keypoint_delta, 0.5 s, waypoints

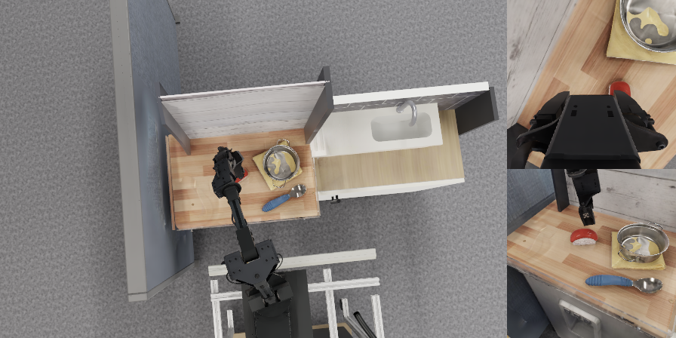R -60 1239 159, 9 98 17, 59 8 -80, 49. Camera 1293, 0 99 11, 100 0 0

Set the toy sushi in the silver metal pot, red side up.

R516500488473508467481500462
